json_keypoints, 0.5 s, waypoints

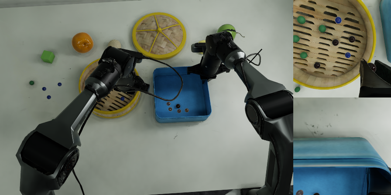R 423 -196 26, -8 0 -100, -2 -100 1, 3. L 365 80 115, 7 -4 -100, -34 -94 2, 15. Camera 56 34 855, 35 -1 -94, -7 -100 -1
{"right": {"points": [432.8, -195.2, 145.2, 423.1, -184.4, 25.6, 422.7, -207.2, 25.7]}, "left": {"points": [356.1, 85.1, 234.8, 358.7, 63.4, 115.5, 370.7, 96.2, 114.9]}}

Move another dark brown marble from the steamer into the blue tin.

{"right": {"points": [432.8, -195.3, 145.2, 423.1, -186.0, 25.6, 422.7, -206.0, 25.7]}, "left": {"points": [341.5, -32.9, 219.0, 359.9, -57.9, 102.2, 365.9, -29.6, 100.6]}}
